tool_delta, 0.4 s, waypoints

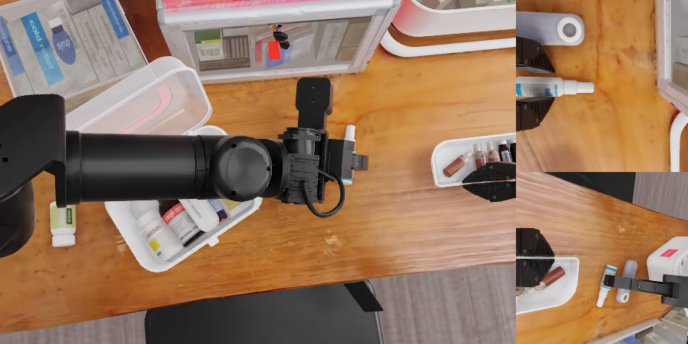R 347 753 122, -66 75 6, -11 -17 98, 2. L 150 816 169, 36 92 15, 93 -34 -14, 33. Camera 840, 0 98 18, 100 0 0

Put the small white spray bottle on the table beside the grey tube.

R500500500500500500498 L502502499500500500501
